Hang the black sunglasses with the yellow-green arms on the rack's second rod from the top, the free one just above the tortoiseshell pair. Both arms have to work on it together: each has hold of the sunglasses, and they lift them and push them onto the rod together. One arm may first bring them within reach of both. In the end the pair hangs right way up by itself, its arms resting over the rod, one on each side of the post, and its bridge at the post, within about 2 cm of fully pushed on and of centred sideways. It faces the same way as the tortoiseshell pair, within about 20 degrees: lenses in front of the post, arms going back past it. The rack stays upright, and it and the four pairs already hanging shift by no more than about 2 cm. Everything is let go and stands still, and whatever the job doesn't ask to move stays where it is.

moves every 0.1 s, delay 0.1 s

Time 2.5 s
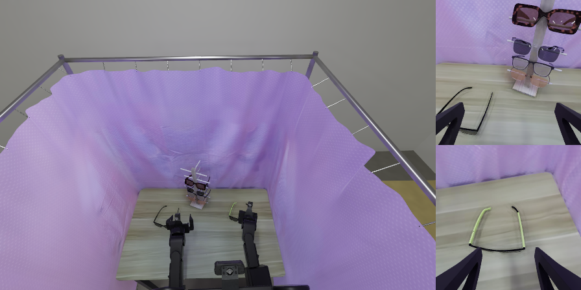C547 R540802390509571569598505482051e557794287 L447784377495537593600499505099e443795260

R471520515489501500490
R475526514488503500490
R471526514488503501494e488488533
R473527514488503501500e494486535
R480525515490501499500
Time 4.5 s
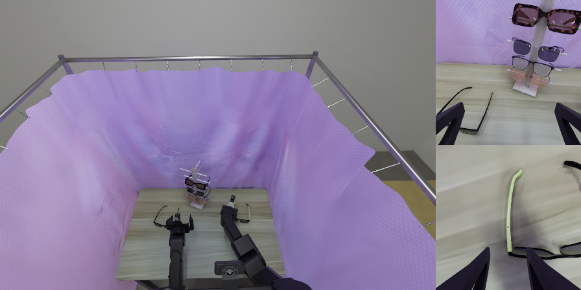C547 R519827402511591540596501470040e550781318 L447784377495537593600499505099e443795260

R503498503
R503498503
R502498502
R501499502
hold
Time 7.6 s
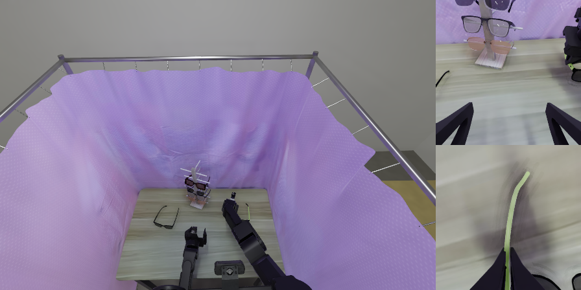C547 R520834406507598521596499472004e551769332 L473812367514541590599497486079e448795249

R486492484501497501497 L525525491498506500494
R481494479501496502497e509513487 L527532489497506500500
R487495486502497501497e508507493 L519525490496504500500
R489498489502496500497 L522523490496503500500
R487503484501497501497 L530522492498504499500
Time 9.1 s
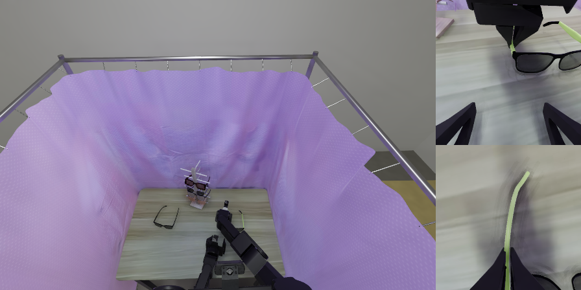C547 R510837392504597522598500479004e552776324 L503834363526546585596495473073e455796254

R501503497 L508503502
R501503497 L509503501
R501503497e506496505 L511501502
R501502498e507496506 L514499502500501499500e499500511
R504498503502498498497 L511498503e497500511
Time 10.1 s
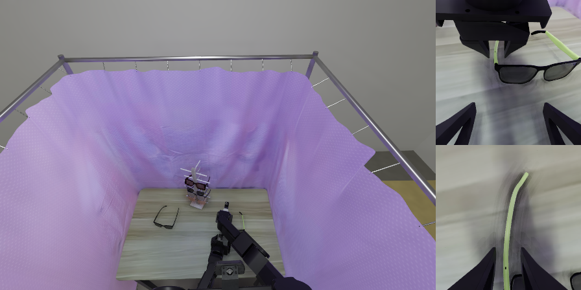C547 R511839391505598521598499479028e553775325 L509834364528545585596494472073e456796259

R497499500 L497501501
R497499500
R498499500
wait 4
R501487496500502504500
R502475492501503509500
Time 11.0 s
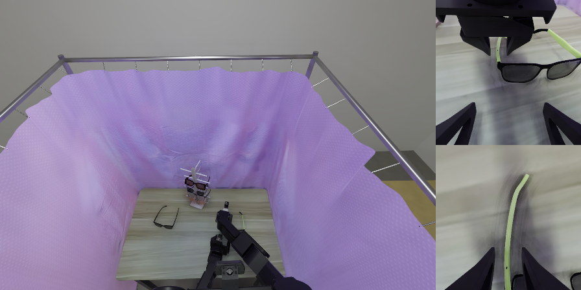C547 R510836390504598520597501478029e556776324 L508834364527546585596495472073e455796259

R506473492505504514500
R509482486504507517500
R512489483502509519500 Le492500506
R514487488503508520500 Le491500507
R517488489504509519500 L502500500
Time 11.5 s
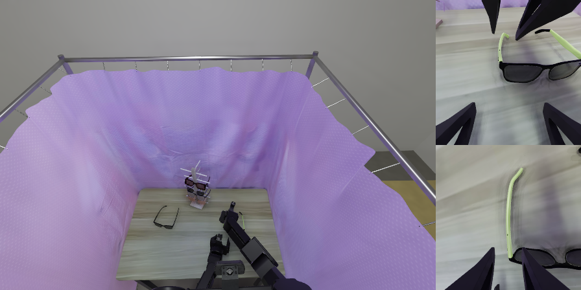C547 R512825386477594526590530470029e566783314 L507834364527546585596495472073e454796260

R520490488504510519500 L502500499
R520494485503509519511 L508504501
R523496485503509518511 L514508504
R525497485503509518514 L521511509499501499500
R526499485502510517509 L526509512e512500526
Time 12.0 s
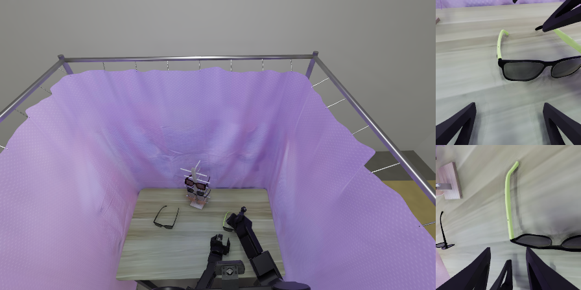C547 R518820381453581535572558463040e572790298 L509837365527546585596495472073e454796263

R527501485502510517512 L520508515e508499528
R526502485502510517509 L516508516
R527505484502510517513 L511506514
R525506484502510518509 L510503513
R524509484501510517508 L507501511
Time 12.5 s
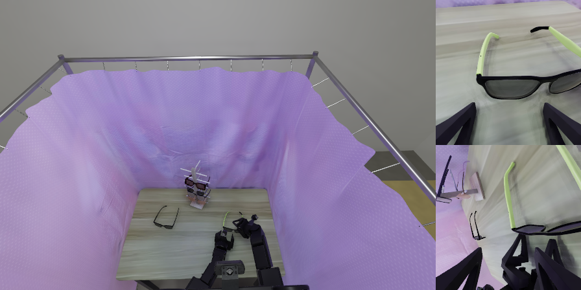C547 R528818375433557547540582459061e573795278 L515841373528546585596496471073e458796274

R521510484501509517500 L506501511e500497518
R519513485500509518500 L506500509e498497518
R519519485498510518500 L505499508
R515523485498509518500 L500502506
R513524486498509518500e494500482 L499503504
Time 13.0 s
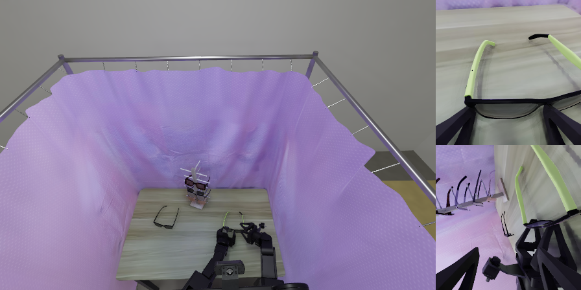C547 R535817372426532559509592462064e570796267 L518841378529545585595495471073e458795280

R508528492497508516500e496500490 L500502504
R504534494497506513500 L500500504
R503527496496504508500 L500500503e495498509
R501521494494502503500 L500499502e494498509
R503508497 L500499501500501501460
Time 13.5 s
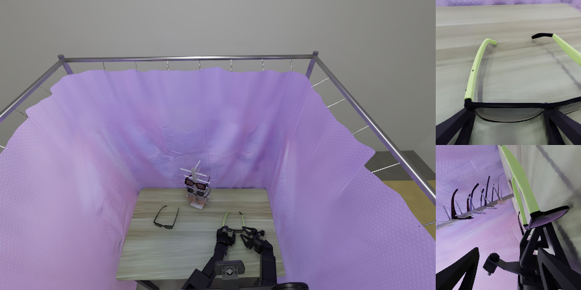C547 R536825370426516565485591461064e567796264 L519841379529545584595494471073e458794282

R503506498e505500498 L495501501499500501460
R503506498e505500498 L496500501500500500460
R502508496 L497500501500500500460
R501507496 L498501500500500500460
R501506497 L499500500500500500460
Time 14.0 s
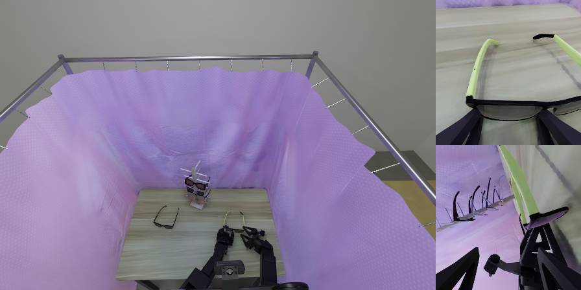C547 R537825370427515566483591461064e567796264 L518841379529545584595494471055e457794283

R501503499
R501502499
L498493501498503501490
L497485502496507501490
L496481505495509501490
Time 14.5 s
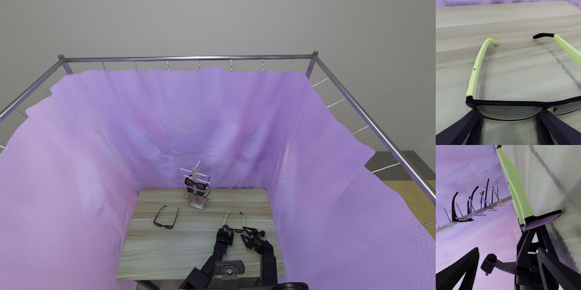C547 R537825370426516566484590461064e568796264 L517840379531549582595494468055e455794284

L498480506494509502490
L501480507495507501490
Re509499499 L503485505499504499490
Re511499499 L504487504498504500490
R500502497 L504490502494504502490
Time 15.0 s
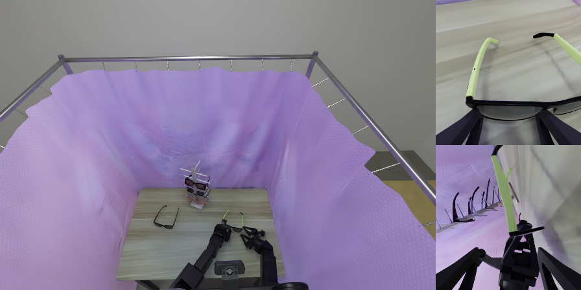C547 R537825370426516566484590460064e569796264 L515836380538560570590492458055e447792289

L502486507496504502490
L504485507496504501490
L503489505497503500490
L503490504494503501490
L502491503489504504490
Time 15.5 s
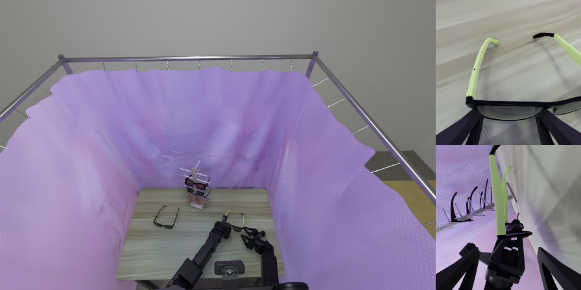C547 R538826370427516566484590460064e571796264 L515833381539570560588490454055e446790294

Re508499500 L502490505493503503490
Re508499500 L503495504497501501490
L503500500
L504499499
R502500501 L505497500
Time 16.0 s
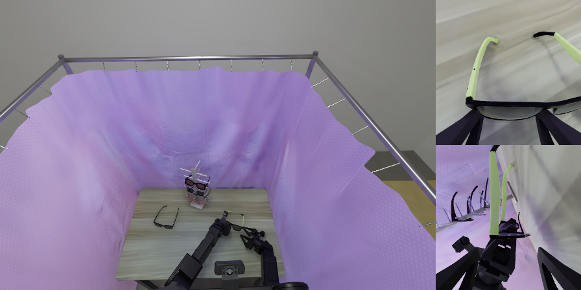C547 R537826370426516566484590460064e572796264 L514830382538576553587489452055e446788298

L505497500
L504498500
L503498500
L503499500
L503499500
L503499500
L503498500
L502499500
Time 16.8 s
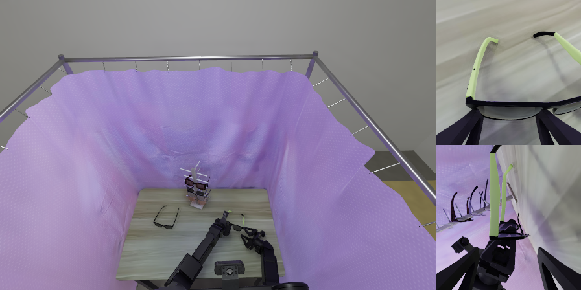C547 R537826370426516566484590460064e572796264 L515830382539575553587489452055e446788298

hold
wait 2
R494501504501501499500
R490501508503503499500
R490502506
R487503506
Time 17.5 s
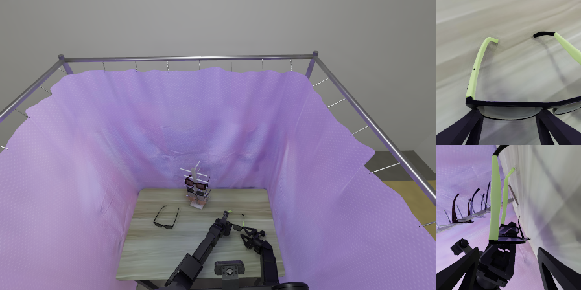C547 R536827371428515568484591463064e572796264 L515830382539575553587489452055e446788298

R489501509
R489498511
R489497510e501500509
R490498509e503500508
R491499507
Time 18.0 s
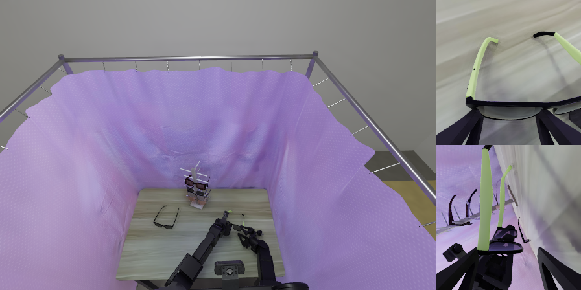C547 R531828373428515568484591462064e570796266 L515830382539575553587489452055e446788298

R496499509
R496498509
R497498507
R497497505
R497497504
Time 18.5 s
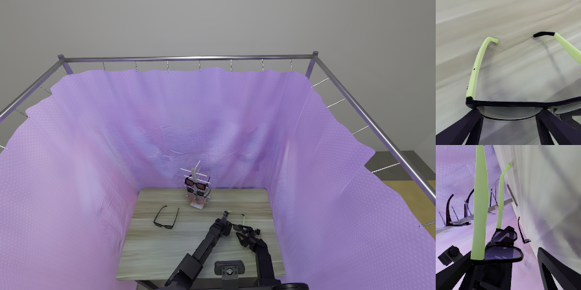C547 R531828375428516568484591462064e570796268 L515830382539575553587489452055e446788298

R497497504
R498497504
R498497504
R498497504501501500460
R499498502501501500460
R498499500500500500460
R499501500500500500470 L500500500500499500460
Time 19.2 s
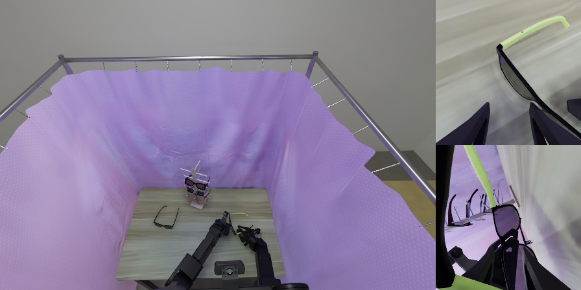C547 R530827376429515569484591463014e570796269 L515830382539576553587489452022e446788298

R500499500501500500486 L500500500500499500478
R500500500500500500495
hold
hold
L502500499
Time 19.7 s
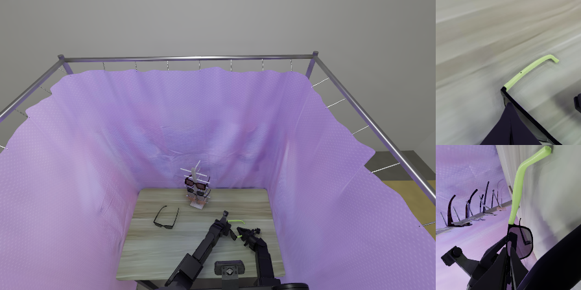C547 R531827376429515569484592463004e570796269 L515830383538576553588489453000e444788297

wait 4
L491492493500502499500
L482485486500503498500
R496496502500496500497 L470481484501507494514
R493493504500492500497 L459489484500508492514
R496493506501494499497 L459497496500503498513
R499495508501493498497 L466500498500504497520
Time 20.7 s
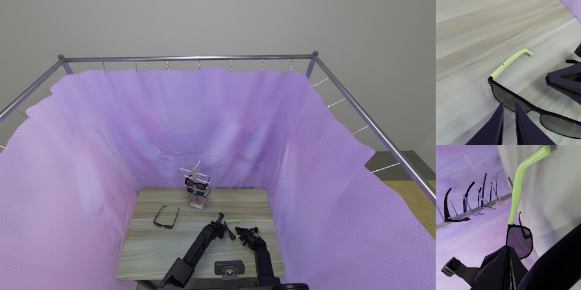C547 R527825377424513564485592463004e571796272 L506824376551572548580480444013e434788292

R497499504499490499497e518496518 L476497494500509492519
R499500505500493498497 L469504499500504498510
R499499505500493499497 L464507503499503499519
R496502503499492499497 L475503499499506495519
R497502505500493499497 L471507502499504497511
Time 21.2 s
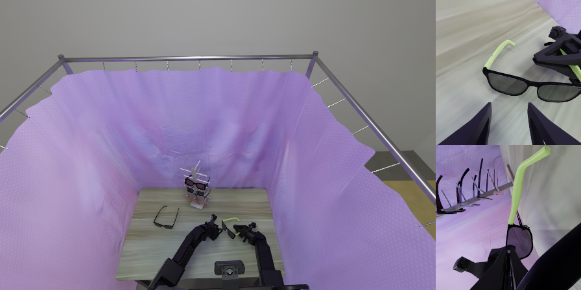C547 R523824378415514551491591460004e575794279 L503821371569562538566468431048e424784291

R498500505500493499497 L470506506499503498520
R499503504500493498497 L474505506499503499519
R499502505500493499497 L477504505499502499510
R501502504499495499497 L478505505499501500500
R500502504500495499497 L481505505
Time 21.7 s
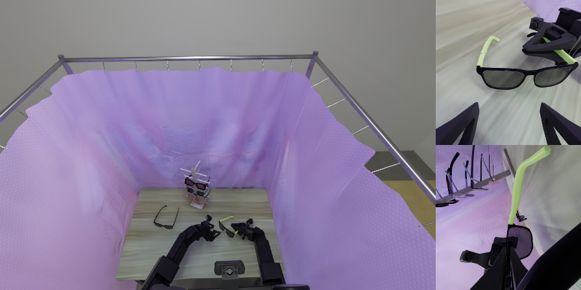C547 R520823380410513541495592460004e576793286 L498822370576557531558463427066e420782292

R499502503500494499497 L484503506
R500503504499494498497 L487502504
R503502503500497498497 L487502504
R505503502 L490501503
R505504499 L495500502
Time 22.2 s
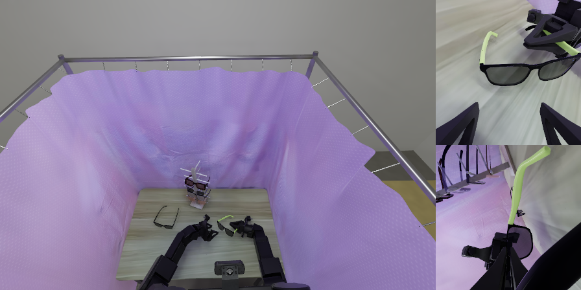C547 R518823381407513534498592460004e577791291 L495823371575558531559464428066e418781292

R505503500 L498499502
R505503500 L498500501
R505503500
R504502500
hold
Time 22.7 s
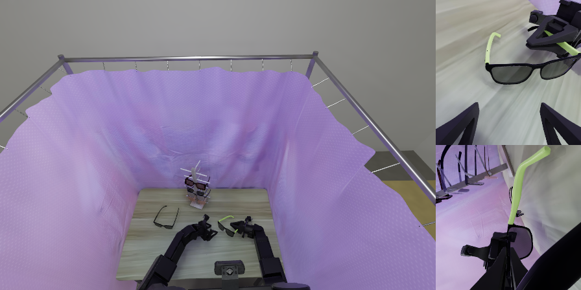C547 R520824381407514534499591460004e577791291 L494823371575559532559464428066e418780292

hold
hold
L508505499499499499507
L515510498499498498507
L523513499
L530512500498501498500
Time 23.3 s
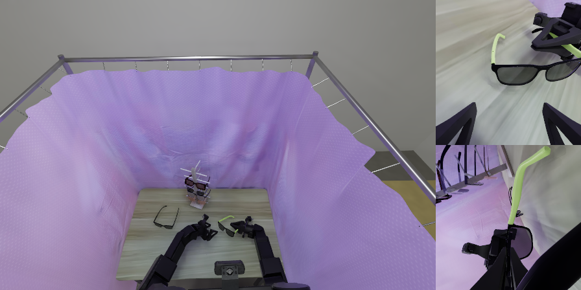C547 R520824381407514534499591460004e578791292 L495825373574557534561463430072e419781293

L525509498498501498500
L518506502
L516504504
L516503503
L518501501
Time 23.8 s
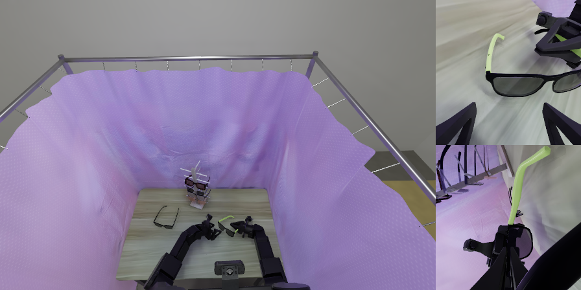C547 R520824381407514534499591460004e578791292 L500829375575557534561461431072e424782295

L517503501
L516502500
L516501500
L515502500
L516502500
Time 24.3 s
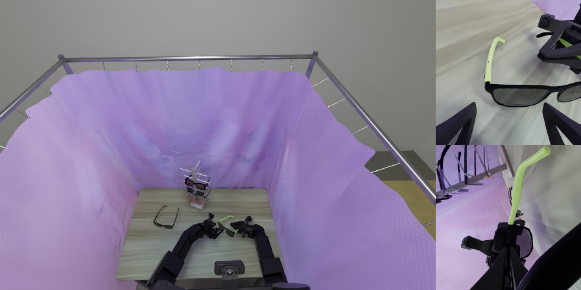C547 R520824381407514534499591460004e578791292 L502830377575557534561461431072e426782298

L516501500
L514500499
L513500499
L513499498
L513499498
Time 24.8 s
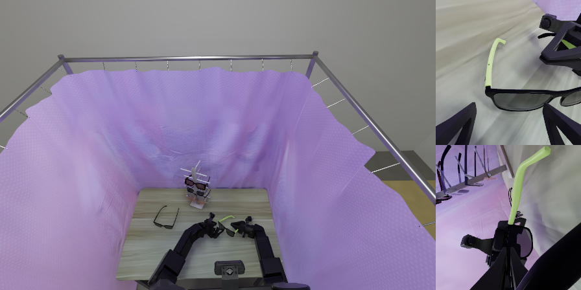C547 R520824381407515534500591460004e578791292 L503831378575557534561461431072e427782299

L513499497
L513499497
L511499497500502499460
R497499500 L509498498500502500460
R497498499 L505499500500500500460
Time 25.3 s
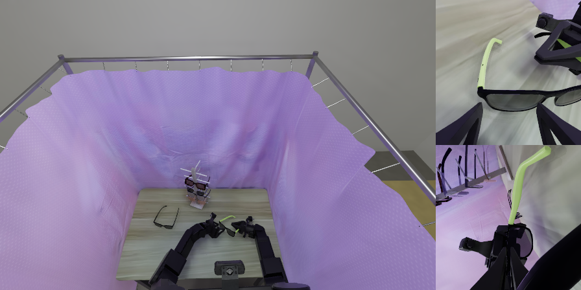C547 R521825381408516535500591459004e579791292 L506831377576557532559461430049e428782300

R495498497 L500498503500499500462
R494499496 L499499503500499500478
R494499497 L499499503
R494499497 L499499502
R494500496 L499499502
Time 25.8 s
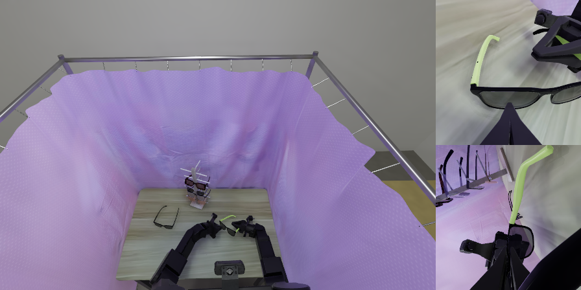C547 R522824382408516535500592460004e579791292 L507831377576557531559460430000e429783300

R494500496 L499499502
R494499497 L499498502
R494499497 L499498502
R494500496 L499498502
R494500496 L499499502
R494499496 L499498502
R494499497 L499498503
R494499497 L499499502
R494499497 L499498502
R494500496 L499498502
R494499496 L497498500
R494499497 L494498498
R494499497 L491498496
R494499497 L488499495
R494500497 L490499497500499500540
R495500498 L491500498500499500540
R497500499 L493501498500499500540
L495500497500500500540
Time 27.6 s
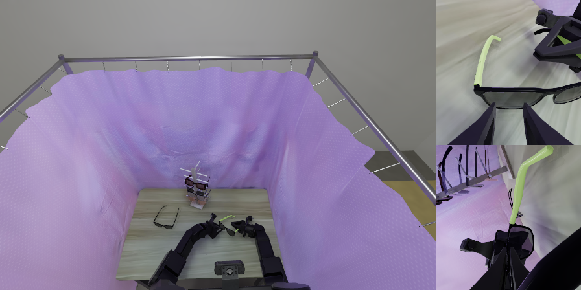C547 R521824382407515534500592460004e578791292 L505830376575558532560461430036e428783299

L496500496500500500535
L496501496500500500520
R503501500 L495502498499500500506
R505501500 L494502500
R505502500 L494502501
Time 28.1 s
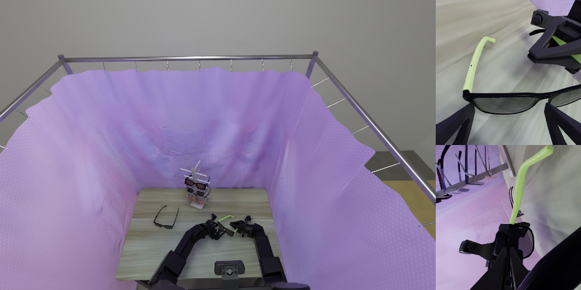C547 R519824381407514534500592460004e577791292 L506830375576557532559461430076e428783299

R504501500 L496501501
R504501500 L500502502
R504501500 L503503504
R503501500 L505501504
R502500501 L507502504
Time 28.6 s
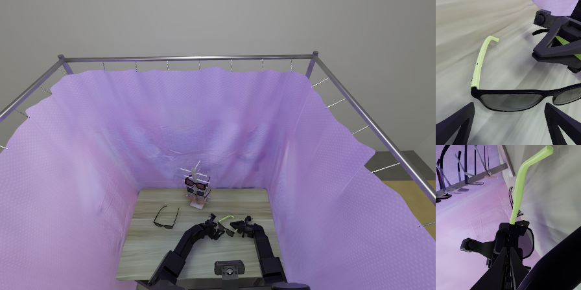C547 R519824381407515534500592460004e578791292 L504831376575558532560460431076e427783299

L510500506
L512498506
L513497504
L511497502
L510498501
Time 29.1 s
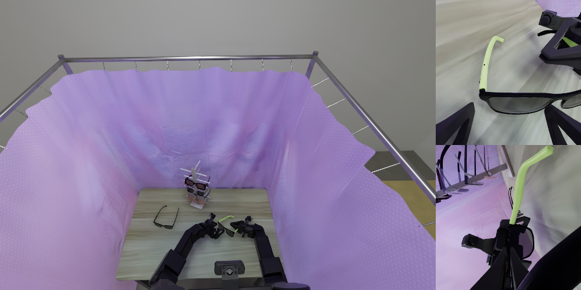C547 R519824381407515534500592460004e578791292 L505832377575557533561460431076e428782300

L510497502
L510497502
L511497501
L508498500
L504500499
hold
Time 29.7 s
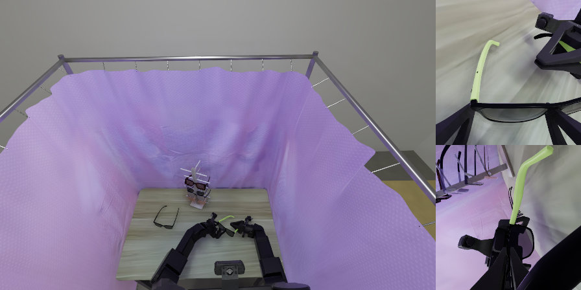C547 R519824381407515534500592460004e578791292 L507831378576557532560460430076e429782301

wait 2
L501499500501500500495
L502499499501500500495
L502499498500500500491
L502500498500500500491
L502500498500500500491
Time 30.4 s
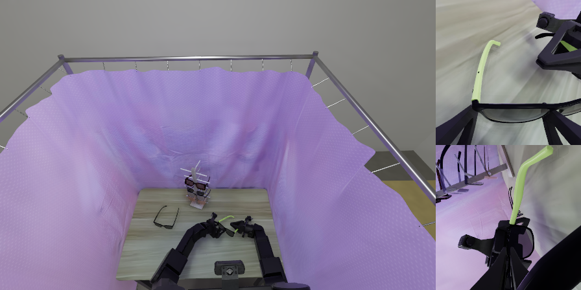C547 R519824381407515534500592460004e578791292 L507831378575557533560461430064e430782301

L501501498500500500491
L499501498500500500491
L498501499499500500491
L497500501500499500491
L498500500500499500495
